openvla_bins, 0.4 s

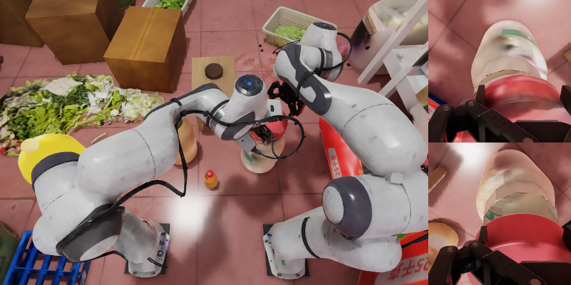R 258 -121 905, -16 60 78, 67 65 -36, 88. L 157 -34 871, 22 32 92, -69 -62 38, 88. Camera 1107, -2 -46 -89

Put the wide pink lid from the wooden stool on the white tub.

134 130 135 127 128 126 255 135 131 134 128 127 127 255
